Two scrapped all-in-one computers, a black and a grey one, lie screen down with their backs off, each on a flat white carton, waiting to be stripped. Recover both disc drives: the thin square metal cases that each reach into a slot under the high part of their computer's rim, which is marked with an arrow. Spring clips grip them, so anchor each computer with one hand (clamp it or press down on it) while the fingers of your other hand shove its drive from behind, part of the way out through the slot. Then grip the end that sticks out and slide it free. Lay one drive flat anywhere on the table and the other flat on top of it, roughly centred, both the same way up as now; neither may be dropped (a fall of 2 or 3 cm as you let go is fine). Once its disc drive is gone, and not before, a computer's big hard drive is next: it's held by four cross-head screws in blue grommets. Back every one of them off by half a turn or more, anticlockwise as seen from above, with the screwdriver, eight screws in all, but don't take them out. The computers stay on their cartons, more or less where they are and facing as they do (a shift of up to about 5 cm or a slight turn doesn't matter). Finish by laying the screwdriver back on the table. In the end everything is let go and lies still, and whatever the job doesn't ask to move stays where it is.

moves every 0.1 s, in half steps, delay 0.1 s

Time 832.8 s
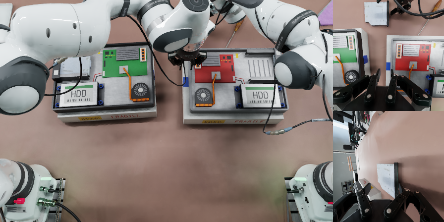C570 R513750447425566498566575500087e603660345 L516719375501600503600499502019e416616315

R566480498502500494500 L419460483492502506482
R562464490502498494500 L409466483492502506500
R550462486502498494500 L415474481490502506500
R533442481502496492500 L415482483492500504500
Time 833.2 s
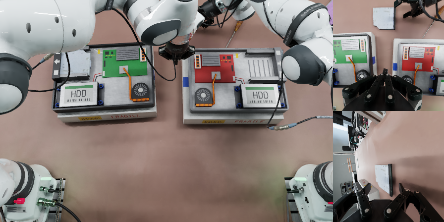C570 R521747448426567500567574499087e606653345 L505715378499600503600501503001e410611313

R517426477502496488500 L419488483492500504500
R507414474502496486500 L419494485494502502500
R503432476500496486500 L441496482494502502500
R501432474500498484500 L441496482494502502500
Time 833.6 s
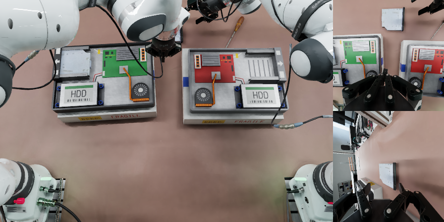C570 R522735446428569500569572501087e607643342 L494714380497600502600502504001e405606311

R501432476500498484500 L439494484
R501424476497500482500 L432494488
R503440480498500486500 L446492488
R495440468499500482500 L440492488
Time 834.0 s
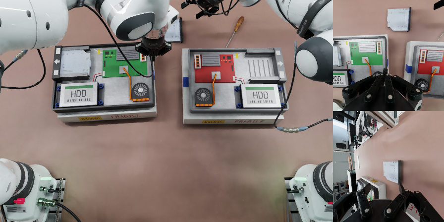C570 R521724443432573499573568502087e606635338 L485715381497600501600503504001e401603309

R489444456499500478500 L438492488
R480440445499500474500 L430494490496502502500
R470450429499500472460 L422494494
R465464419499500470460 L420494494
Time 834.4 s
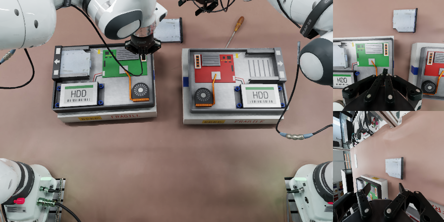C570 R518716437440580498580560503086e603628332 L476715383496600501600504505001e397601307

R465478415501500470460 L420494494
R480492441501502478473 L444494490
R480498445503504478488 L444494488498500502500
R480502445503504476500 L444494490
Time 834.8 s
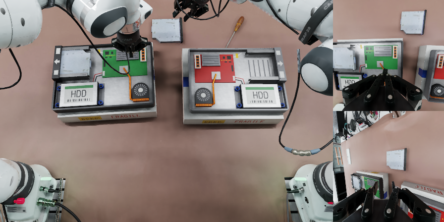C570 R511713424450586497586551504044e599622325 L465715385496600501600504505001e393598305

R472502435503504474500 L436494492
R474498451503504480500 L448494490
R470496449505504480500 L444492492
R472496447505504478500 L442492492
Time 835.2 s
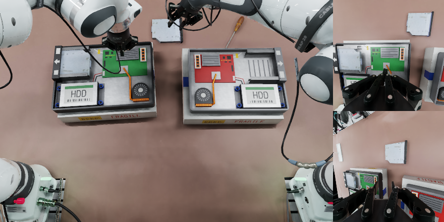C570 R506714414459591496591541505044e595620319 L456715387495600501600505506001e390597302

R468496439505504476500 L434494494496502502500
R475494453505502482500 L450494492
R470494447505502480500 L450496492
R472494445505502478500 L450498492
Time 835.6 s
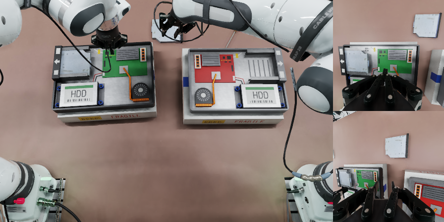C570 R501715405469595497595531506044e591618314 L447715389494600501600506507001e388595301

R468494435503502474500 L442500494
R474492449503502480500 L456498491
R470492447503502480500 L454502491
R468490447503502478500 L456506491496502500500
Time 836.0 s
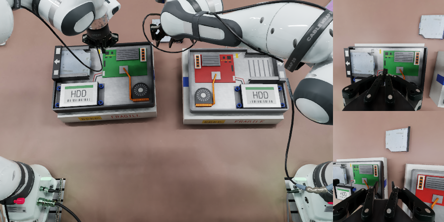C570 R496716394479598498597521507044e588618310 L438716391494600501600506507001e386595300

R462490439503502474500 L450510492
R467488457503502480500 L464508491
R461500459505502480500 L472518489
R459516459505502480500 L482528487
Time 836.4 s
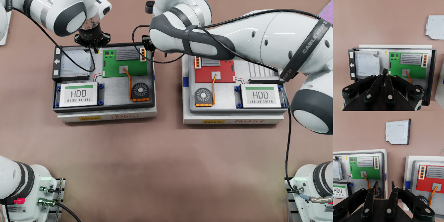C570 R492715383489599497599512507044e585618306 L431719392494600500599506508001e385594300

R459526465505502480500 L488534484498504502500
R459550475507502482500 L488546486
R464568487507502484500 L490556490
R472560503508502488500 L492548496
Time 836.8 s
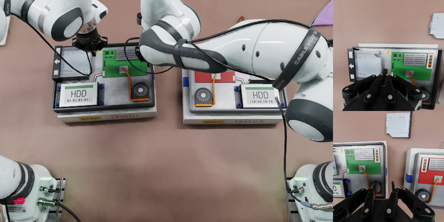C570 R488720374497600497600504508044e581620304 L429724391494600500600505508001e384595300

R478560515506502492500 L494552498496504504500
R481552523508504496500 L498550502498504504500
R481548527508504498500 L500550502498504504500
R479534525508504500500 L500538502498504504500
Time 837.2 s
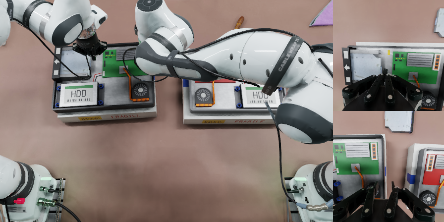C570 R488729373500600497600500508044e578624304 L427730391495600500600505508001e385596303

R479532523508502500500 L500534500498504504500
R479528523508502502500 L502530500498504504500
R479526521506502502500 L502528500498504506500
R479526519506502502500 L502528500498504506500
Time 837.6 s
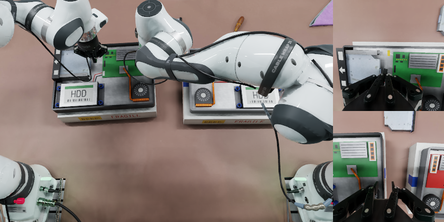C570 R488733374500600497600500507044e577626305 L427734391495600500600505508001e385597306

R479526517506502502500 L502528500498502506500
R479526517506502502500 L502526500
R479526517 L502526500
R478524515 L504524500
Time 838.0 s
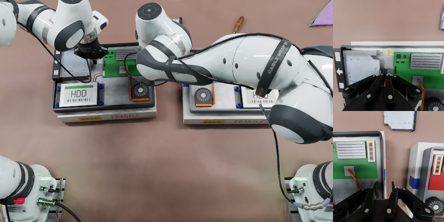C570 R488736374501600498600499507044e576627305 L427736391495600499600505507001e385598307

R478518515 L504520500
R478512513 L506516500
R478508513 L506512500
R478506513 L506510500
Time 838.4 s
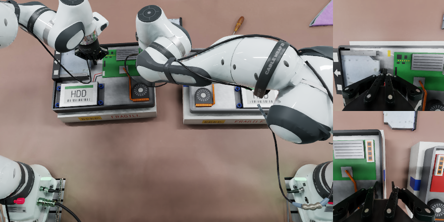C570 R488738375501600498600499507044e576628305 L426738391495600499600505507001e385598308

R478506513 L506508500
R478506513 L506510500
R480506511 L508508498
R484504508 L510506498
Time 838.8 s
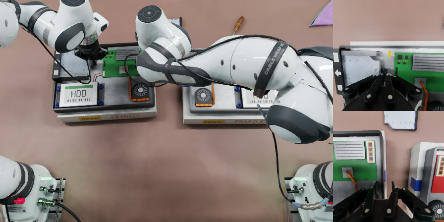C570 R487738375500600499600500507044e575629305 L426738390493600500600507507001e386599308

R488502508 L508502500
R494500506 L504498502
R498498502 L498498502
L496498502
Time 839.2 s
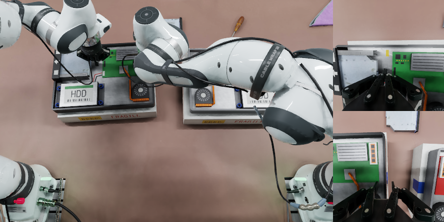C570 R485739377500600501600500507044e574631305 L428739391493600500600507507001e386599309

R502498498 L494498500
R504498498 L496498498
R504498496
R504498496
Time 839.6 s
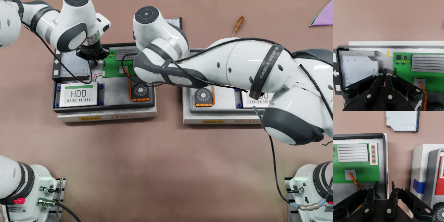C570 R485739377500600501600500506044e574631305 L427739391493600499599507507001e386599310

R504498496
R504498496
R504498496
R504498496
R504498496
R502498498
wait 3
R502498498500500500460 L492500498
